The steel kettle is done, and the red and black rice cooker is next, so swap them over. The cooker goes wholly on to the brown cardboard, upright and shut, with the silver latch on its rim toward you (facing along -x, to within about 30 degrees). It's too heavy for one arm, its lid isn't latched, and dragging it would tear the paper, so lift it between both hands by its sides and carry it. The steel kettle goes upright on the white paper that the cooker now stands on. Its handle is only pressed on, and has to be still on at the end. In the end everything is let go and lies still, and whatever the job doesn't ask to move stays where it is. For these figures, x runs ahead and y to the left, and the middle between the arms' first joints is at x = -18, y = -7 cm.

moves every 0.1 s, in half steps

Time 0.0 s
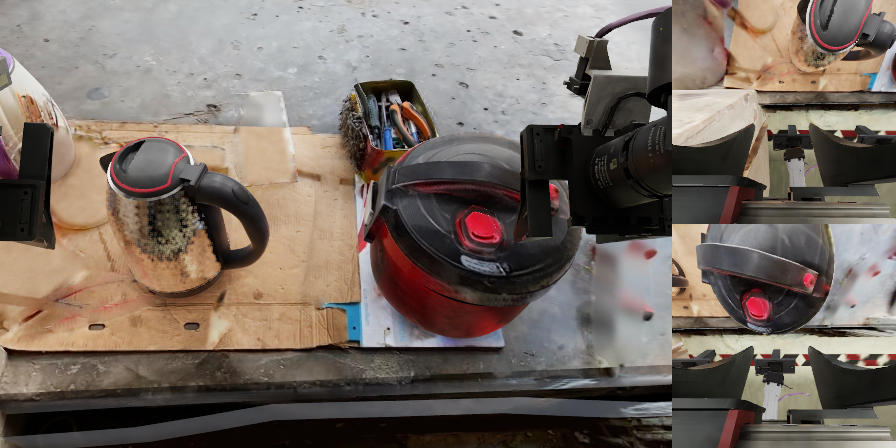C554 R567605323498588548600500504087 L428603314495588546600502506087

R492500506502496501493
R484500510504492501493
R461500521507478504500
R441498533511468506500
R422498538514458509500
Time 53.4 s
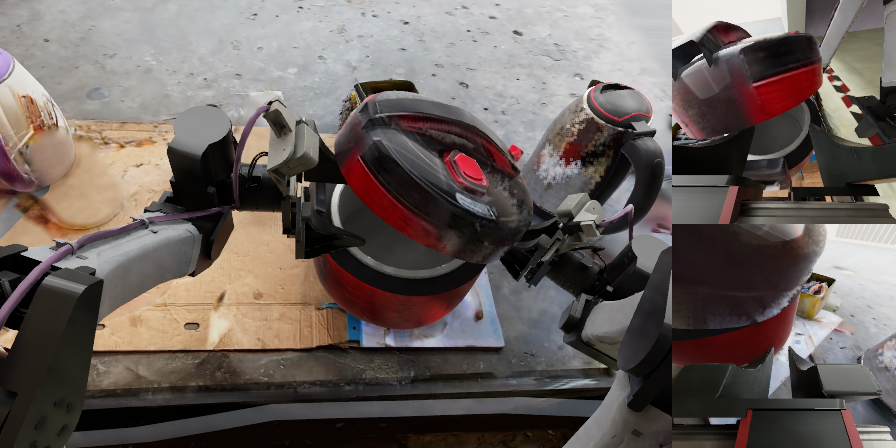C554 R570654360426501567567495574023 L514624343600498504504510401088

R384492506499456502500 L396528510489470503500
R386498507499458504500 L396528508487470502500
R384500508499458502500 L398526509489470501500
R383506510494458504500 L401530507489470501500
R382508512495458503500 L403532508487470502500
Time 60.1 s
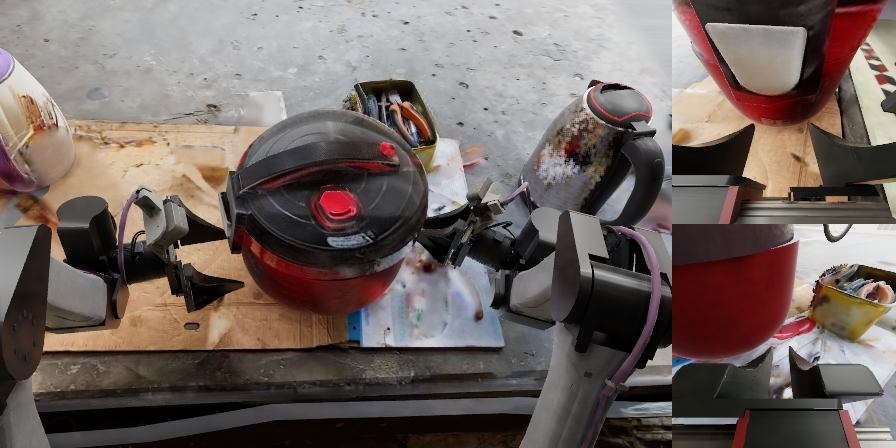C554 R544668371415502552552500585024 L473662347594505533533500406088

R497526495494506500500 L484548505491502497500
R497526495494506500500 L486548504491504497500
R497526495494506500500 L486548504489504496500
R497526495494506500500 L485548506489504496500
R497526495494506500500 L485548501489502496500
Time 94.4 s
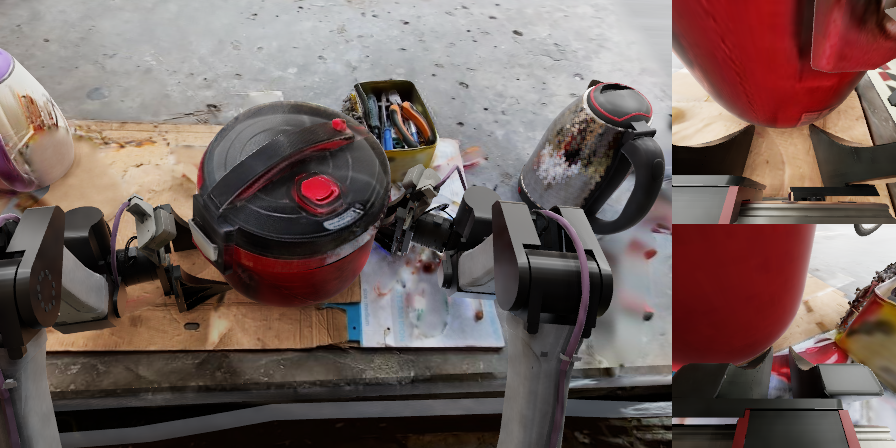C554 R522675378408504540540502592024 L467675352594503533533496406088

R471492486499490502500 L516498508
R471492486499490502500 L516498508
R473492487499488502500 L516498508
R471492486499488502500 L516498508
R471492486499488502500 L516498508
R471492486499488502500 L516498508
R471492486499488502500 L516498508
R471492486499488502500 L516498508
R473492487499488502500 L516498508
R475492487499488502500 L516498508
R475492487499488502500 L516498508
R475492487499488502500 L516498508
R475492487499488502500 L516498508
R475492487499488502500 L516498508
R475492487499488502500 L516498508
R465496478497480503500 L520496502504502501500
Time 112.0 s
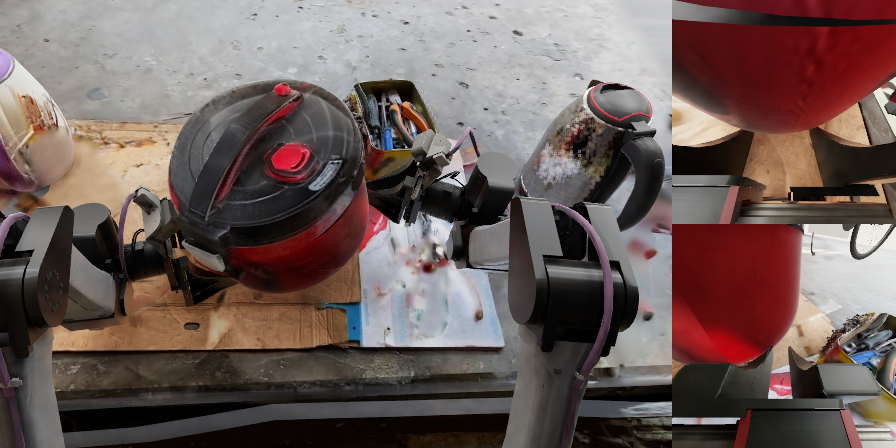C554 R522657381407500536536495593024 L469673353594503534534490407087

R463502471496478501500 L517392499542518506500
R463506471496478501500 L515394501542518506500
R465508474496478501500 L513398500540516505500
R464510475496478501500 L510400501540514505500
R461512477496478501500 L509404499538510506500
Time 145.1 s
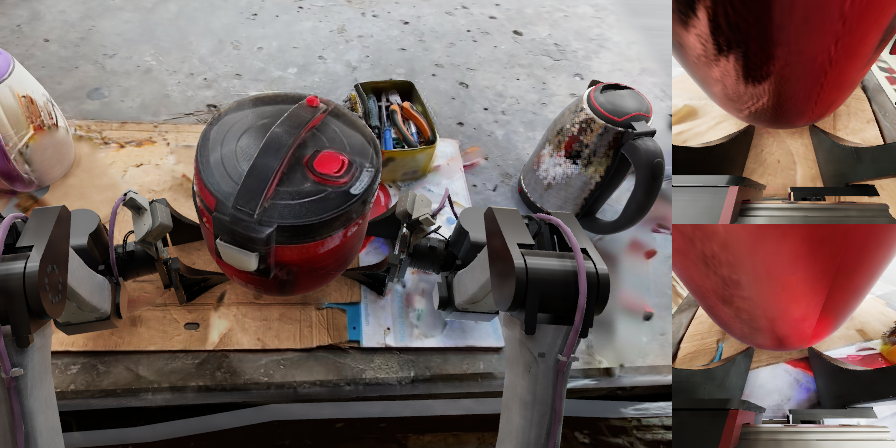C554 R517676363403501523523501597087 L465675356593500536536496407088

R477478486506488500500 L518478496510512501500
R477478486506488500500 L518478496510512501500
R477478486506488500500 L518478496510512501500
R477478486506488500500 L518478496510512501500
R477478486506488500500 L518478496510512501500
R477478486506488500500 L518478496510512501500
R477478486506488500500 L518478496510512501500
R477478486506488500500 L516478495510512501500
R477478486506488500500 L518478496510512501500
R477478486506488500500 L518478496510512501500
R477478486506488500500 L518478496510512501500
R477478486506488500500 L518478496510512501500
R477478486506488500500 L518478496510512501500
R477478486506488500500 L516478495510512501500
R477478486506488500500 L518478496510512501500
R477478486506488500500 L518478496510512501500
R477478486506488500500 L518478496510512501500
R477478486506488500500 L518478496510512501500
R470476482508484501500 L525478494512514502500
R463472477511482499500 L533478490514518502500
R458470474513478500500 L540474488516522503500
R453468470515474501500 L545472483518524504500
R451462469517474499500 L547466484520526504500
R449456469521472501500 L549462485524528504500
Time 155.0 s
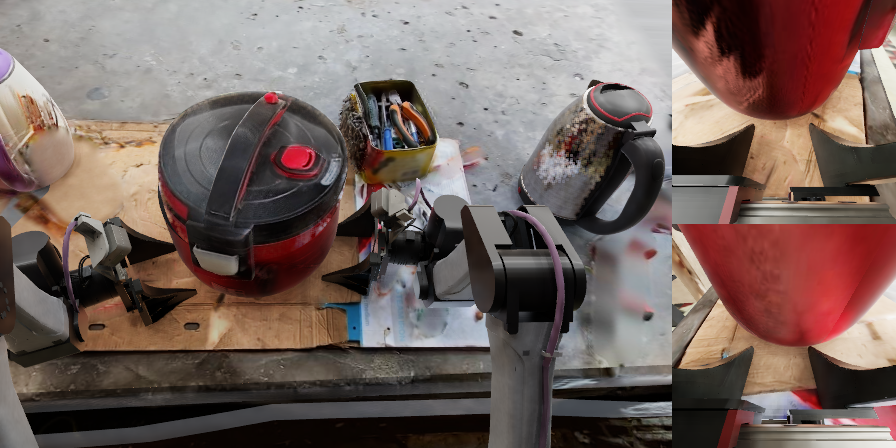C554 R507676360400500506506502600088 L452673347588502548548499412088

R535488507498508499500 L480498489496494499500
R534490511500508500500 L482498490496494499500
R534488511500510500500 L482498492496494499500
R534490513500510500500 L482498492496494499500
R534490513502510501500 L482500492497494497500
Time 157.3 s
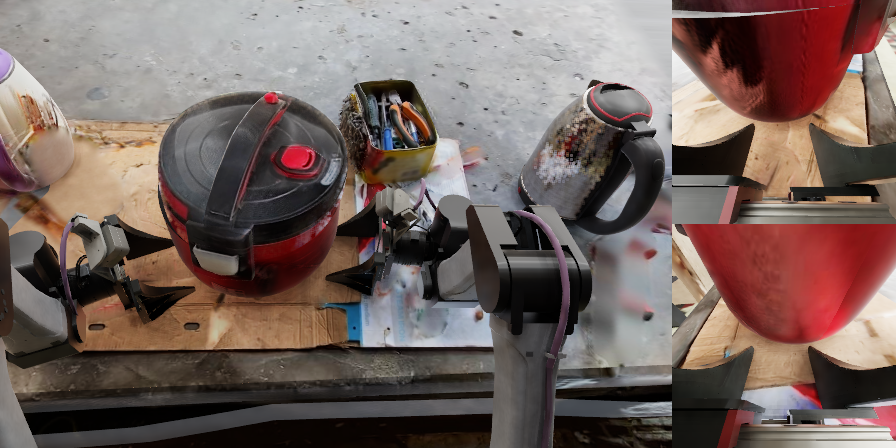C554 R508675360400500507507502600088 L451671348588501548548504412088

R522492509500506500500 L485514487485494493500
R522494509498508499500 L485512487487494496500
R522494509500508500500 L485512489489494496500
R522494509500508500500 L484508491492494497500
R522494509500508500500 L484504492496494499500
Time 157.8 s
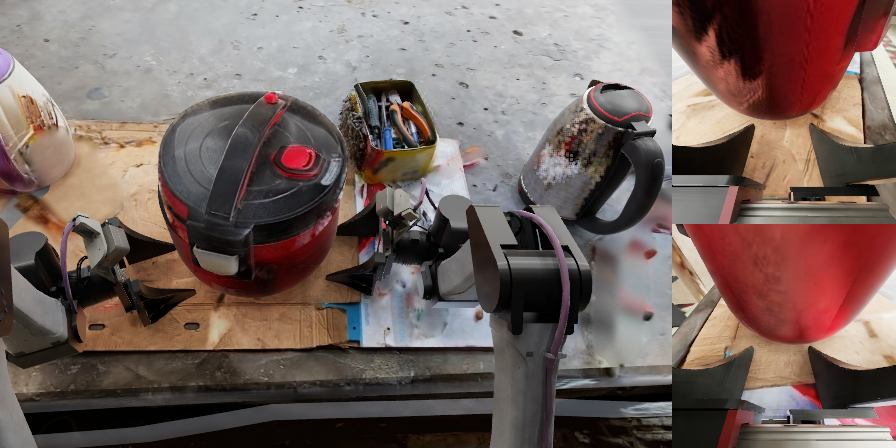C554 R508675360400500507507502600088 L451673347588502548548499412088

R520494509500508500500 L484504492496494499500
R522494509500508500500 L484502492496494499500
R522494509498508499500 L484504492496494499500
R522496509498508499500 L484504492494494498500
R522494509500508500500 L484504492494494498500
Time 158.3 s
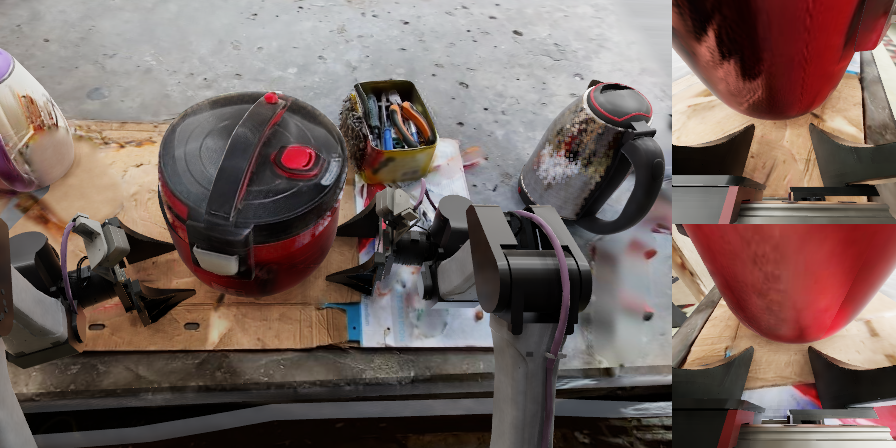C554 R509675360400500507507503600088 L451673347588502548548500412088

R522492511500508500500 L484502492494494498500
R522492511500508500500 L484502492494494498500
R522494509500508500500 L484502492496494499500
R522494509500508500500 L483500494497494497500
R522494509500508500500 L483500494497494497500
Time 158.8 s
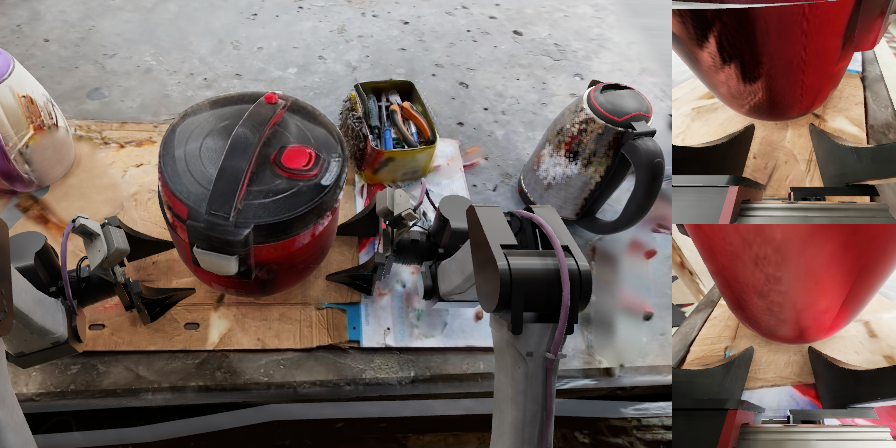C554 R508675360400500507507502600088 L451672347588502548548503412088

R522494509498508499500 L484508491489494494500
R522494509498508499500 L485514487485494493500
R518494510500506500500 L485514487487494496500
R512492508 L485514489487494496500
R512492508 L484508491492494497500
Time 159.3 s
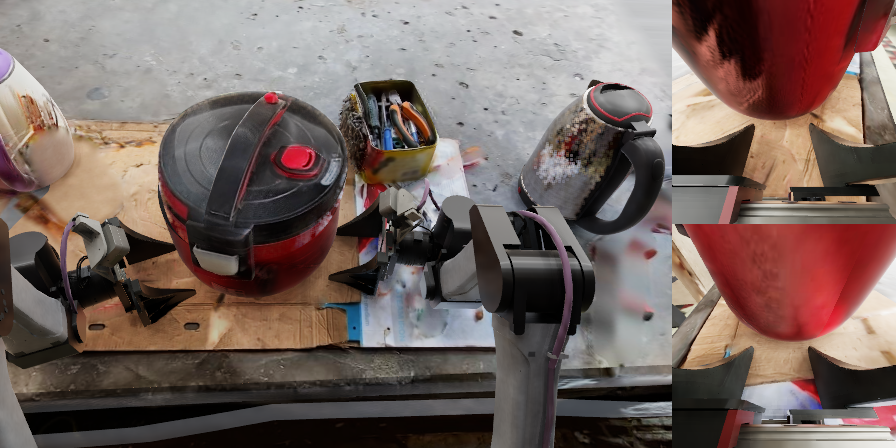C554 R510675361400500508508503600088 L451673347588502548548499412088

R512494508 L484502492496494499500
R512494508 L484504492496494499500
R520490504501508498500 L482500490494490498500
R527486501499510496500 L482498486494486500500
R547476499503518491500 L478492476491474503500
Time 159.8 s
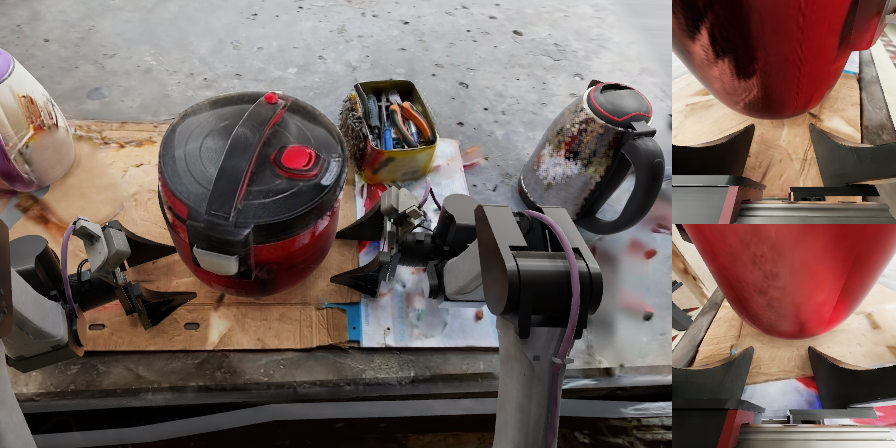C554 R511675359400502509509510599088 L452672345587503549549499413088

R565468500511524487500 L475484475489464507500
R580458514520528485493 L469478479490456511500
R587454529525530483493 L463480486488454511500
R577462530522526484496 L463486492491458510500
R575466529518526485500 L461488496489460507500
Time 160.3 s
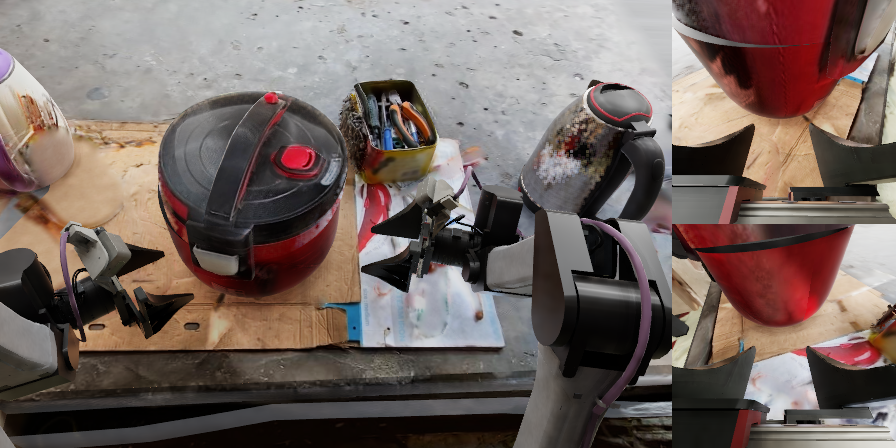C554 R525667359404509525526509596081 L451666341576510565565500424088

R577466530513526485500 L464490494485460506500
R584460532509530486500 L464486494486460504500
R591452532509530486500 L463482496488460504500
R591448530507530485500 L464486494485460501500
R591444530509528484500 L466486493483460501500
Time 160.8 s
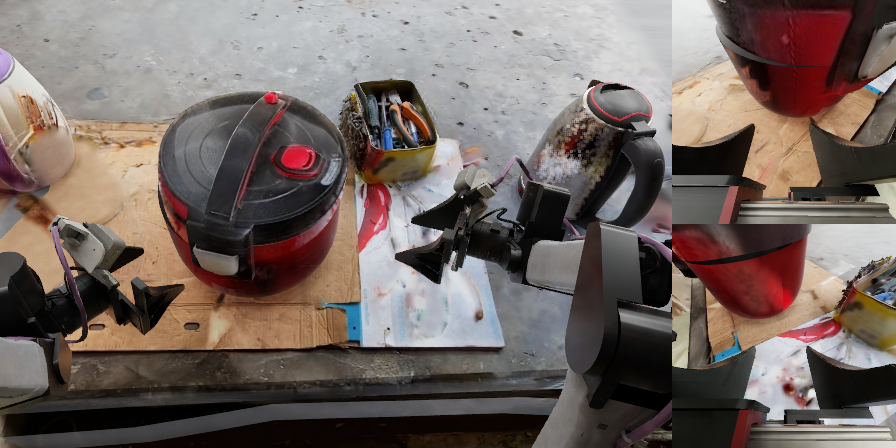C554 R540661362410516541542510590081 L446660340560516578579500439088

R566454528513520487500 L475494494487470500500
R568454523511520487500 L472494495487470500500
R574454512504522487500 L473498491485468499500
R589442511505526485500 L472490489485464499500
R571446515511518485500 L475494492489472501500
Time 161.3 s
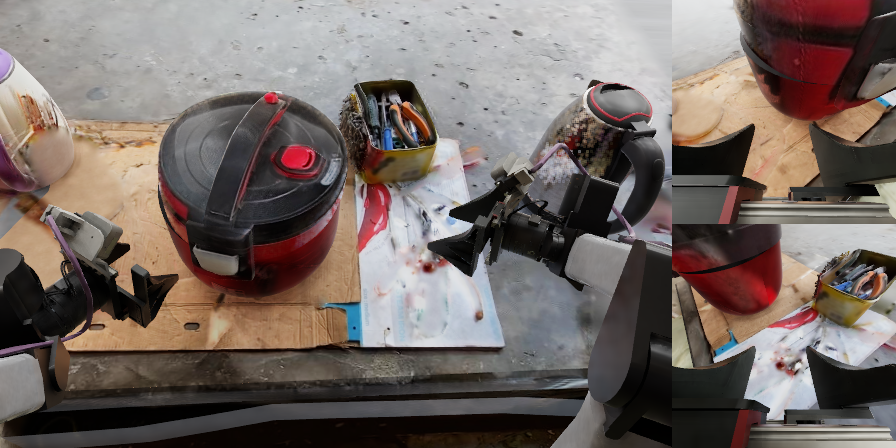C554 R552655362417521551554511584081 L445655340549520585586500450088

R569448508511518485500 L471498492488470498500
R570450498505520485500 L472502491485470499500
R585444490503524484500 L472494489485466499500
R569448502509518484500 L475498492490474499500
R568448499510518482500 L474502496492476499500
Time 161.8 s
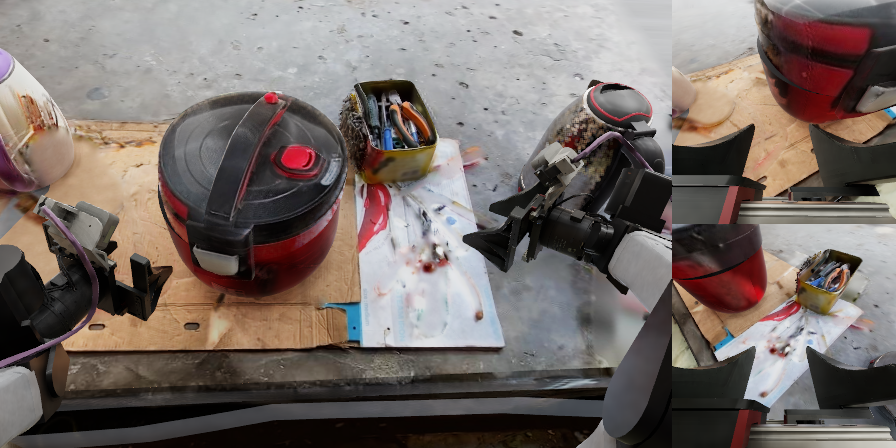C554 R564647360425526561564508576081 L443651339537524590592501461088

R569452489503520484500 L475510494490478499500
R583446483501524484500 L477504492490480499500
R594438495504524482500 L479502493492482497500
R598442503504522482500 L482504496494486498500
R595450506503522484500 L484508497495488496500
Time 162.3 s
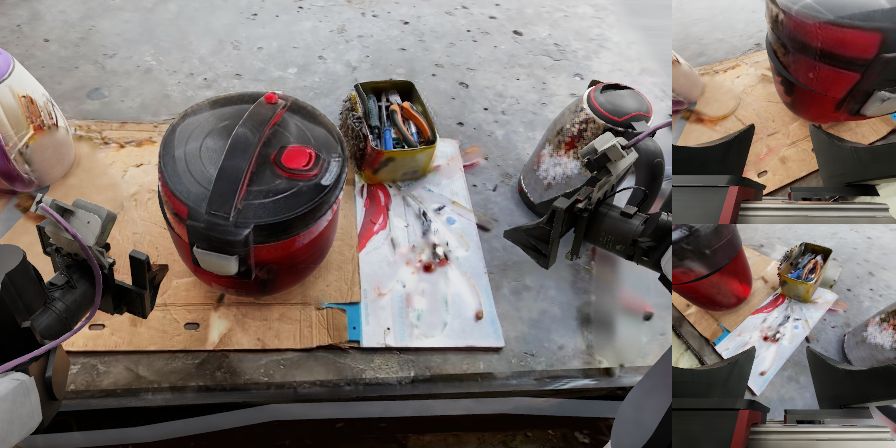C554 R579638356437534570575507565081 L441650338530526592595501468088

R596460509502520486500 L486510498495490496500
R597468511500520487500 L487510496495492496500
R602474515499520489500 L487510496495492496500
R576492512498514493500 L489510496495492496500
R576498506495514496500 L489510496494492498500
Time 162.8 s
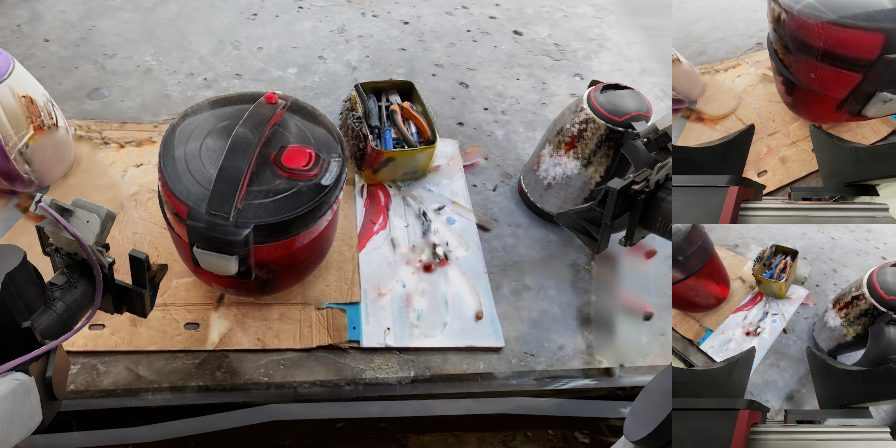C554 R594631357447537577583503556081 L441650338530526592595501469088

R583496504492516497500 L489510496494492498500
R601488506496520494500 L487510496495492496500
R580494505497516495500 L487510496495492496500
R578496499495514496500 L487510496495494496500
R582496493492516497500 L487510496495494496500
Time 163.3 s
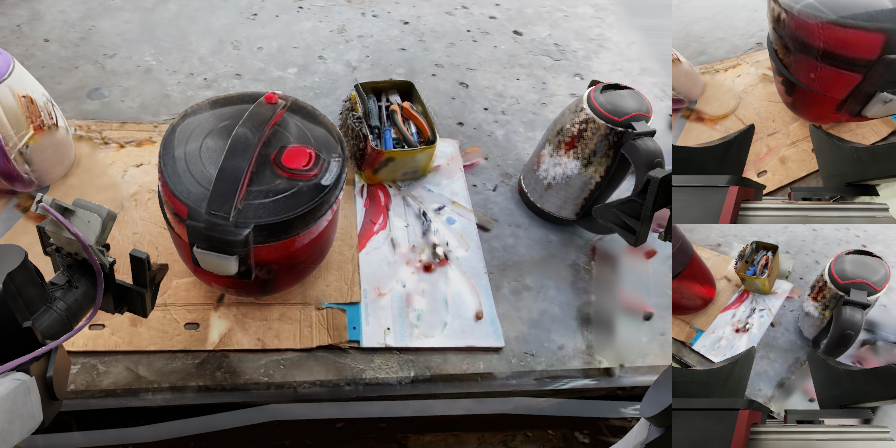C554 R606627357455539580588503548081 L441650339529526592595501469088

R602492491494520494500 L487510494494494498500
R578498492496516494500 L487510496494494498500
R571502494495514496500 L487510496495494496500
R567506495494512498500 L487508496495494496500
R571506494494514498500 L487508496495494496500
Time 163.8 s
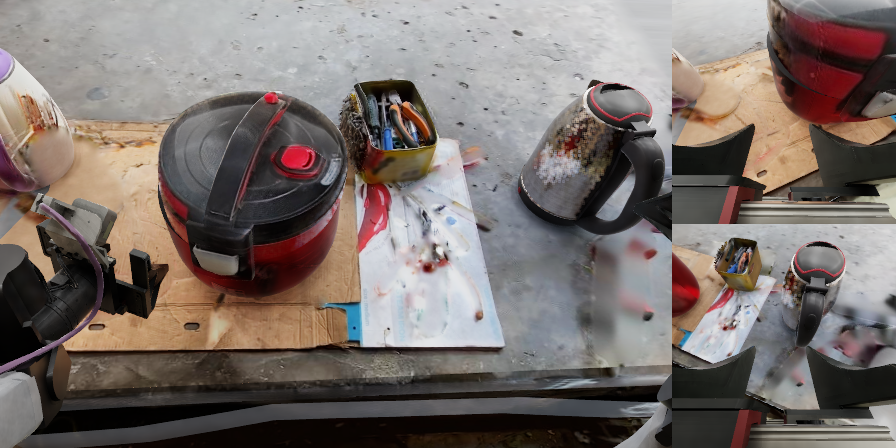C554 R621624355464542583592502538081 L441650338529527592595501469088

R563510494494512498500 L487508496495494496500
R547516503496510499500 L489508496495494496500
R536520512496508499500 L489508496494494498500
R532524517496508501500 L487508496494494498500
R525522513495506503500 L487508496497494497500
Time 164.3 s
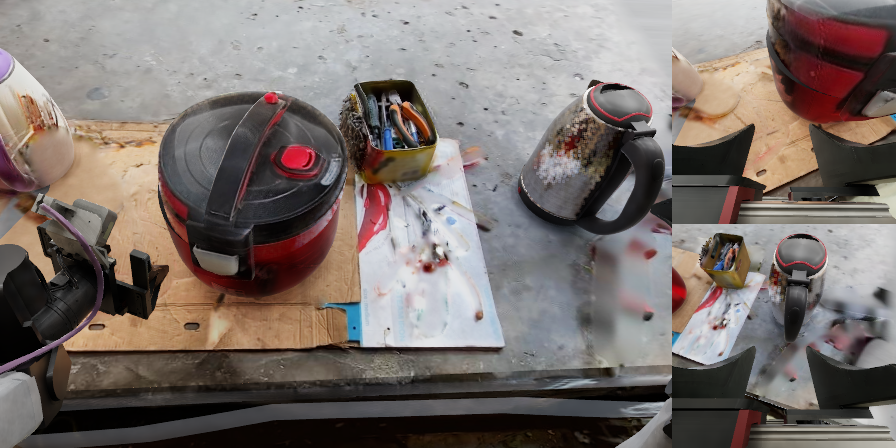C554 R627625356469544584594501534081 L441651338530527592595500469088

R521522513497504503500 L486506498497494497500
R516518516 L487506496497494497500
R513518519 L487508496495494496500
R508522520 L489508496494494498500
R505524516495502503500 L489508496494494498500
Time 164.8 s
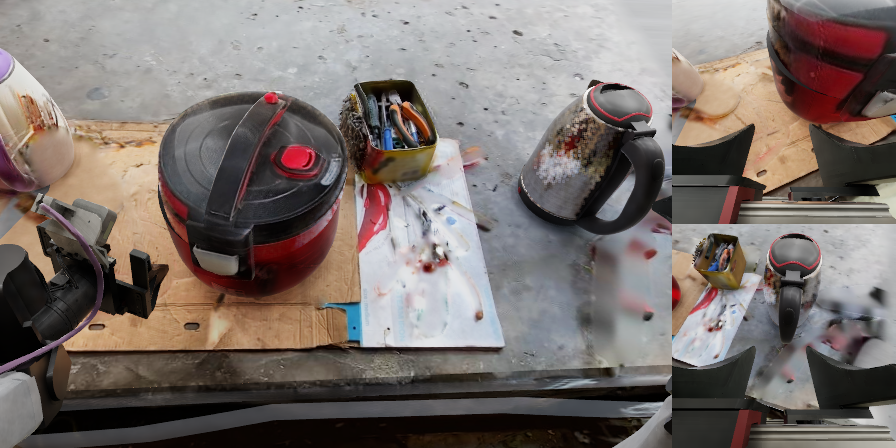C554 R629626358471544585595500533081 L441651338530527592595500469088

R504524514494502504500 L487506496497494497500
R505524510494502504500 L486504498497494497500
R508522509496502505500 L486506498497494497500
R508522509 L486506498497494497500
R506524508 L489506496497494497500
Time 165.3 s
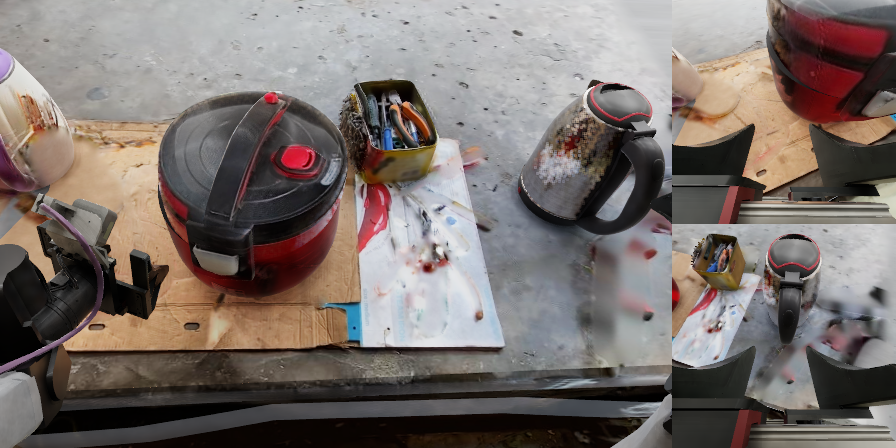C554 R628626358471544585595500532081 L441651338530527592595500469088

R504524506 L489506496497494497500
R504524506494500504500 L486506498496494499500
R504524506494500504500 L486506498497494497500
R504524506 L486506498497494497500
R504524506 L487506496497494497500
R504524506 L487506496497494497500
R504524506 L489506496497494497500
R504524506 L489506496497494497500
R504524506 L487506496496494499500
R503518505 L487506496497494497500
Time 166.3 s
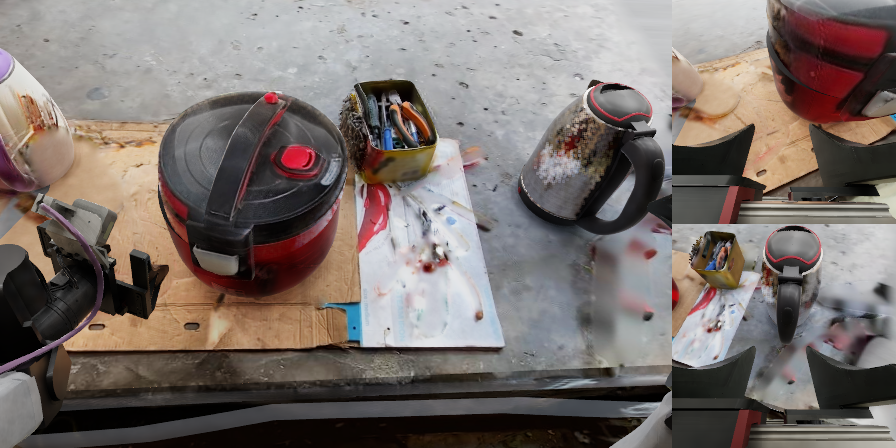C554 R629628359471545585595502532081 L441651338530527592595500469088

R503506503 L486506498497494497500
R501494503 L487506496497494497500
R501492503 L487506496496494499500
R501492503 L489506496497494497500
R501492503 L486506498497494497500
R501492503 L487506496497494497500
R499494502 L487506496497494497500
R501494503 L487506496497494497500
R501494503 L487506496496494499500
R501494503 L489506496497494497500
R501494503 L491506497497494497500
R501494503 L491506497496494499500
R500496500 L491506497496494499500
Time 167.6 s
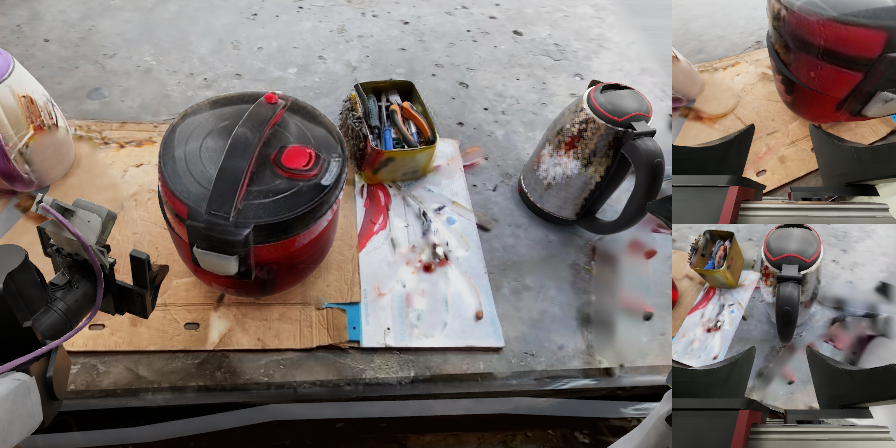C554 R629629359471545584595502532081 L441651338529527592595500469088

L489506496496494499500
L489506496496494499500
L489506496496494499500
R498506506 L489506496496494499500
R498512512 L489506496496494499500
R493530527498502499500 L489508496496494499500
R491546539496504501500 L491506497
R484570547490506505500 L492506497
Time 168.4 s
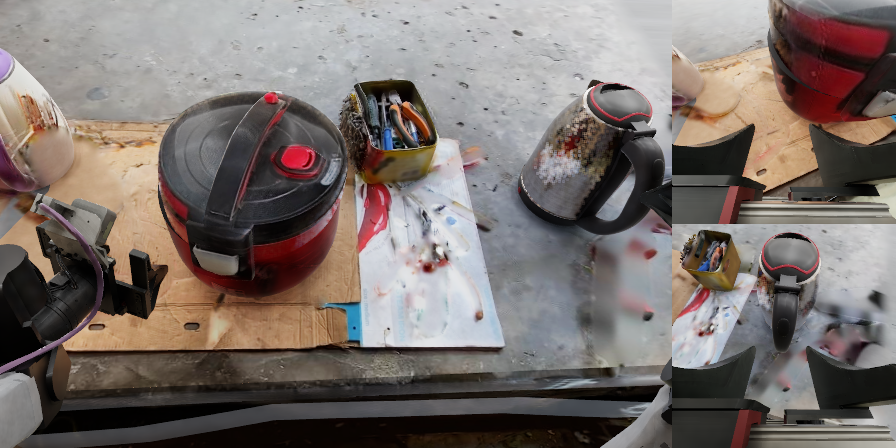C554 R629629364472544585595497532081 L441651338529527592595500470088

R484586549487508508500 L492506497
R484590547485510508500 L492506497
R485584546485510508500 L492506497
R489570541487510506500 L492506497
R489562539490508505500 L494504498
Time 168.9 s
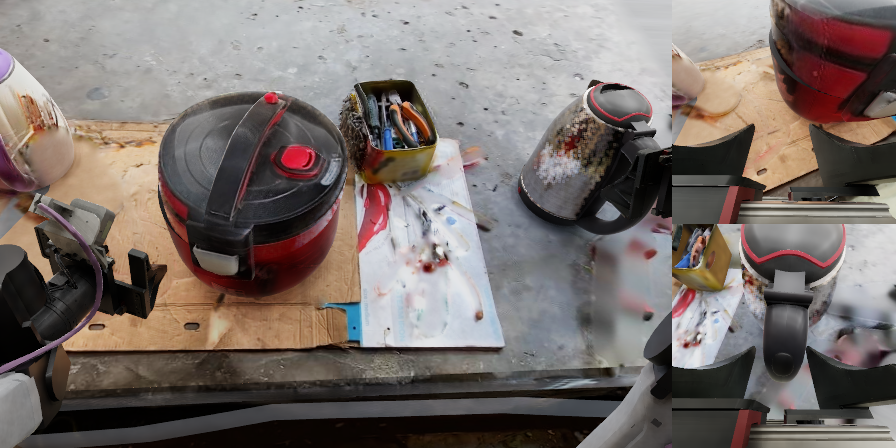C554 R625643377473549583595500531081 L440651338528528592596500471088

R493548534494508504460 L496506499
R494536530497506503460 L498504499
R498524518497506503460 L498504499
R498518512497504503460 L499504497
R495512509497502503463 L499504497
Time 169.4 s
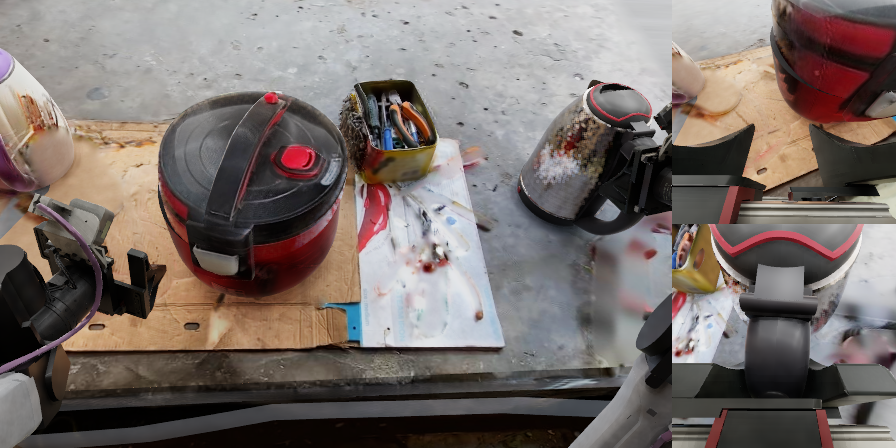C554 R624648381475550583596501528037 L440651338528528592596499471088

R495512509497500501464
R497512509497500501464
R495512509
R496512507
R496512507
